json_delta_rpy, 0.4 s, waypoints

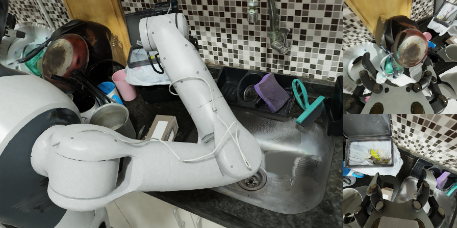R 503 -112 239, 66 36 -66, 49 -87 1, 99. L 357 445 335, 75 -31 -58, -39 -92 -1, 121. Camera -140 -598 731, 54 50 -68, 51 -83 -21

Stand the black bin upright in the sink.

{"right": {"position": {"x": 51.7, "y": 65.1, "z": -4.1}, "rotation": {"roll": -1.3, "pitch": 4.6, "yaw": 2.3}, "grip": 0.42}}
